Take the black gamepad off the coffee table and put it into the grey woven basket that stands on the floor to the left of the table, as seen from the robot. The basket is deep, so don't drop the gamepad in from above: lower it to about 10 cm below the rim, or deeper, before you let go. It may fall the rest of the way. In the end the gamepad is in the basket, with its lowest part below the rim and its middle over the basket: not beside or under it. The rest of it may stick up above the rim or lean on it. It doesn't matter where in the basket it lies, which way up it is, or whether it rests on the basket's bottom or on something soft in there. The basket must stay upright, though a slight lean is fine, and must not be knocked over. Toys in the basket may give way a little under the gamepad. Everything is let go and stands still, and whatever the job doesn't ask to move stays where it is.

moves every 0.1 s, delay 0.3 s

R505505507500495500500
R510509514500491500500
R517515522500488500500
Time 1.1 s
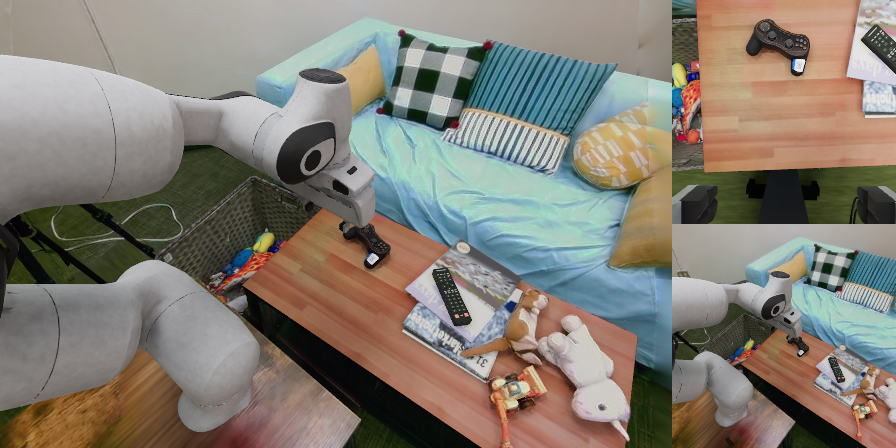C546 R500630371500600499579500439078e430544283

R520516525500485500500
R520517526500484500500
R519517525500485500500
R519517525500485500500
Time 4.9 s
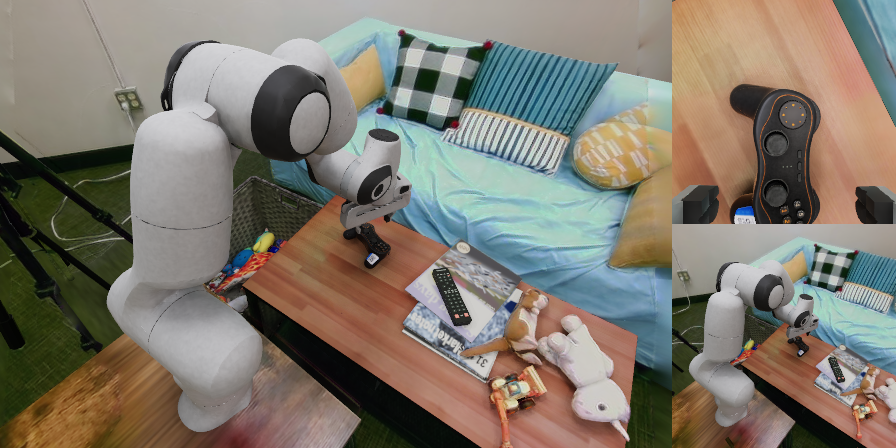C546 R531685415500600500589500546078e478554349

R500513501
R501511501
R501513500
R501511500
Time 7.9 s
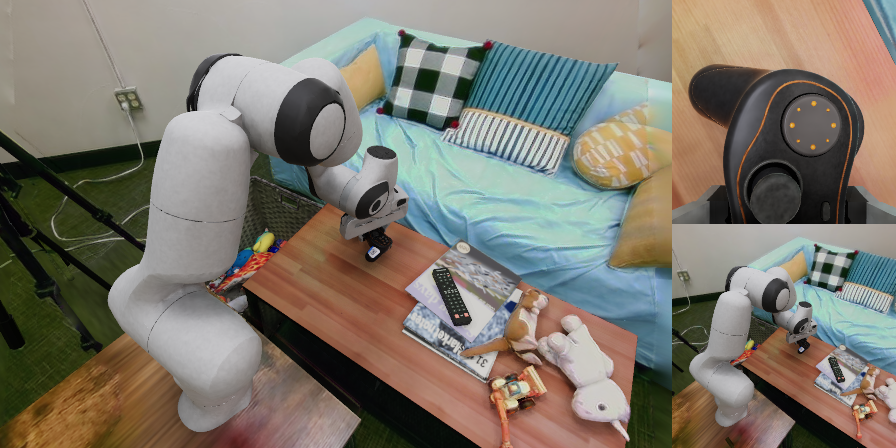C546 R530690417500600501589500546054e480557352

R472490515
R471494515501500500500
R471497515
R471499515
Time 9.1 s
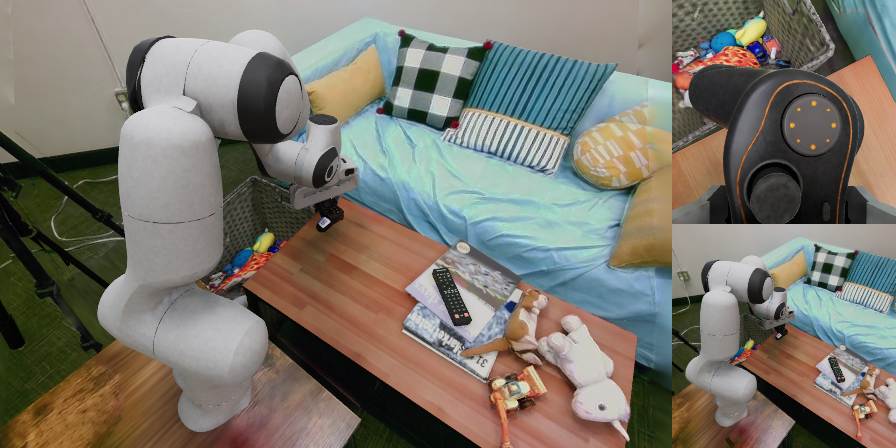C546 R494682436499600503589499546054e466553353

R471499517
R472499517
R472500517501500500500
R471501518
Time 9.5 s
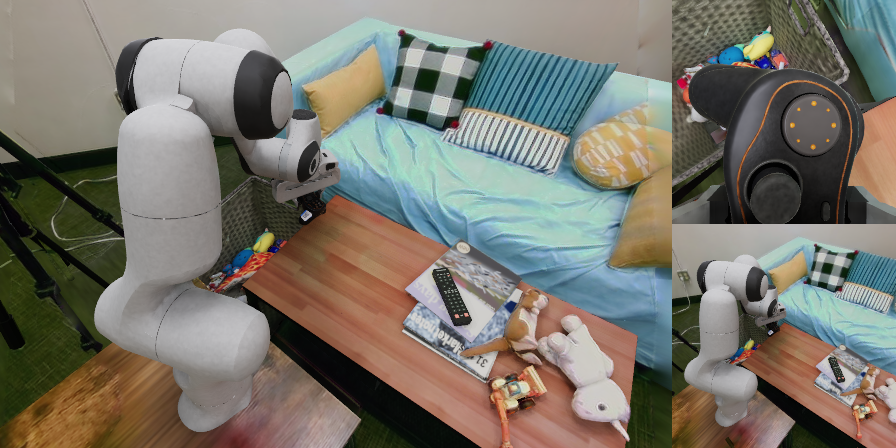C546 R483682442499600505589499546054e463554355

R471502517
R471504517501501499500
R472505517
R474509517
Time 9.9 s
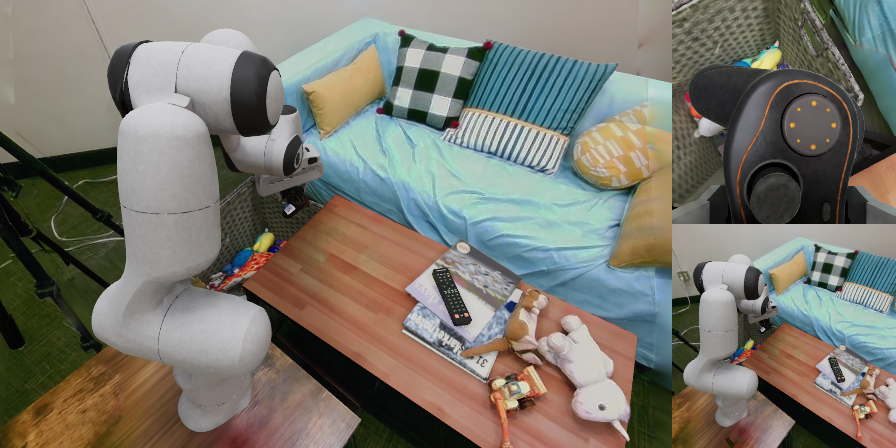C546 R468682450498600506589499546054e459556359

R474512517501500500500
R475515517
R475517516
R477520515501500500500
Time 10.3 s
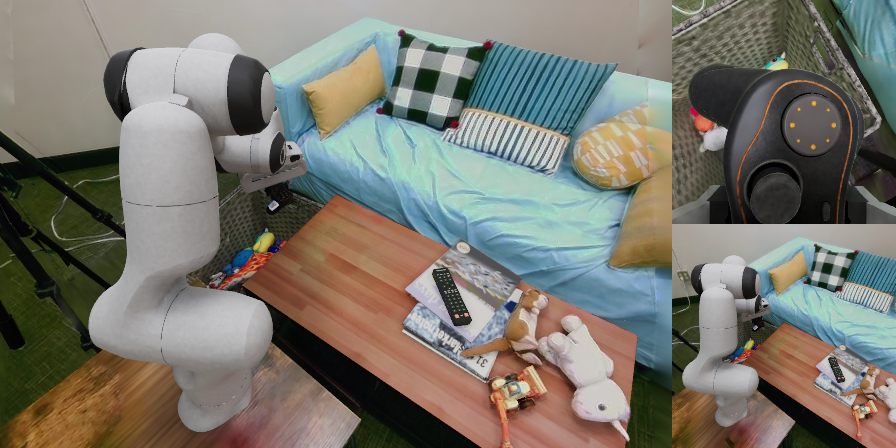C546 R456686456499600507589498546054e455560364

R479522514
R482524512502501500500
R482525512
R484527511
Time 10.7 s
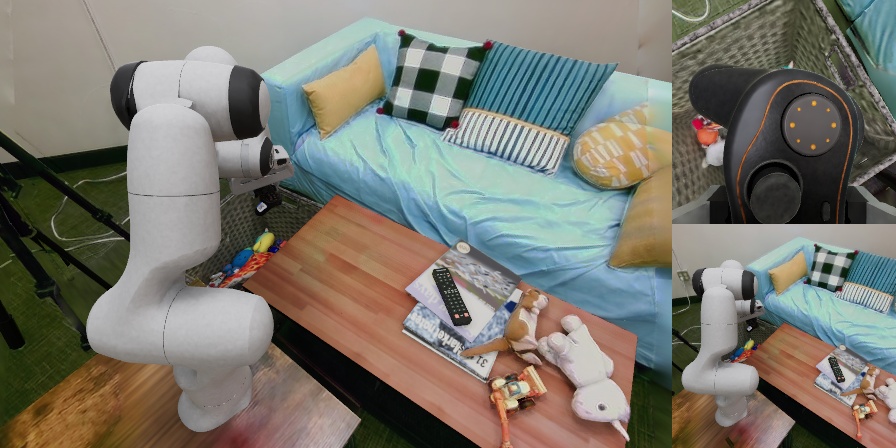C546 R447693461498600508589498546054e452566370

R486529511501500499500
R489530511
R489530509
R490531508501500500500
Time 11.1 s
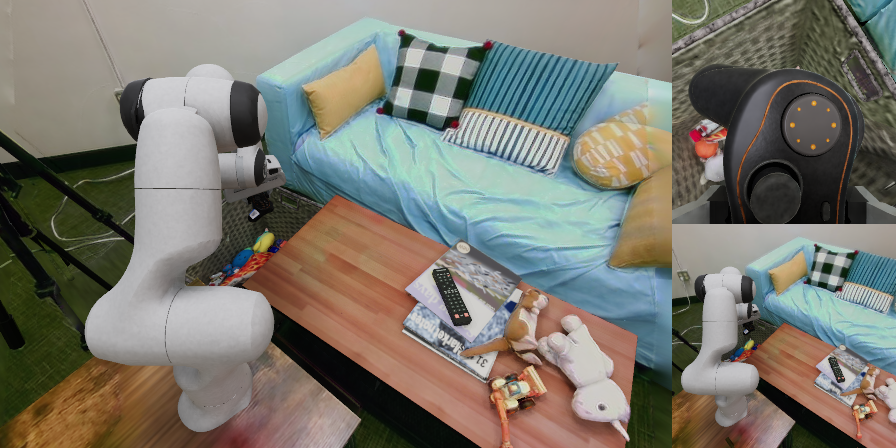C546 R439705465498599510589497546054e448575377

R491531508
R493532506
R493532506
R494532506
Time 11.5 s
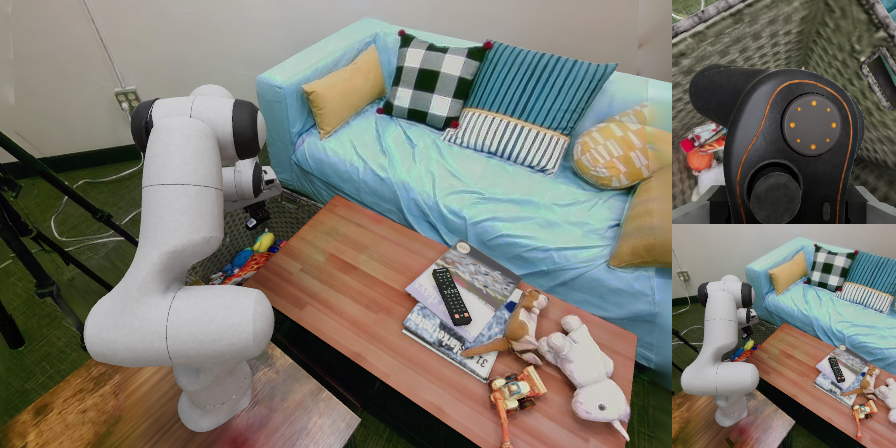C546 R434720468498599511589497546054e445588383

R495533506
R497533505
R497533505
R497533504
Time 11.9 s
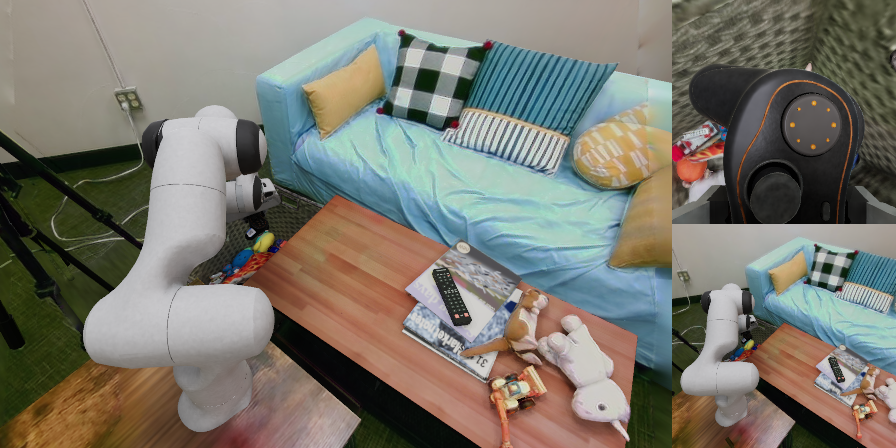C546 R431734470498599511589497546054e444600387

R497534504
R498533504
R499533504
R500533503
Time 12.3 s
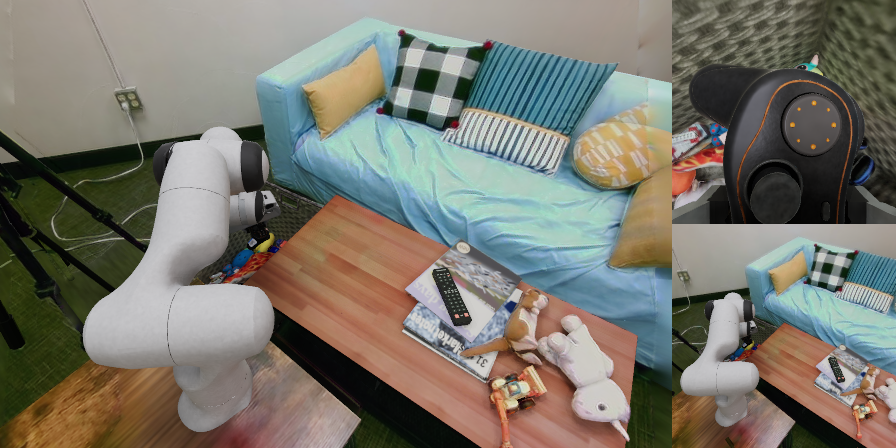C546 R430748470498599511589497546054e443614389

R499534503
R499531503
R500525503
R500519503
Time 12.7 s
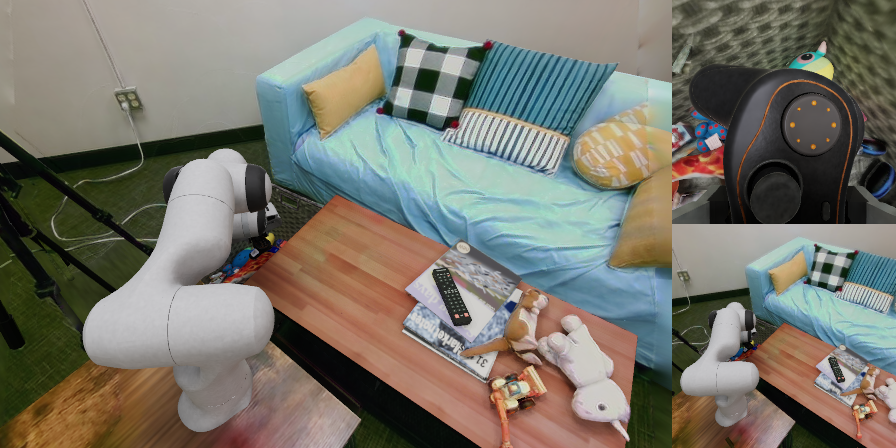C546 R430763470498599511589497546054e442628389

R500509503
R500508502
R500509501
R500512501
